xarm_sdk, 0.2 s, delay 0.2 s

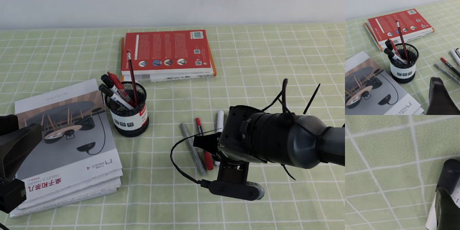R 331 -64 43, 43 -6 -90, 18 98 2, 18. L 200 209 307, 83 -35 -42, -39 -92 0, 26. Camera 21 32 558, 62 3 -78, 2 -100 -3
right.set_servo_cartesian([330.8, -63.6, 43.0, 179.0, 25.9, 169.2])
right.set_gripper_position(154)
left.set_servo_cartesian([199.7, 209.3, 306.6, 179.8, -65.0, -22.8])
left.set_gripper_position(223)

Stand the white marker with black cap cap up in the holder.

right.set_servo_cartesian([331.2, -64.5, 40.2, 180.1, 25.9, 169.6])
left.set_servo_cartesian([199.6, 209.3, 306.3, 179.6, -65.0, -22.6])
left.set_gripper_position(230)
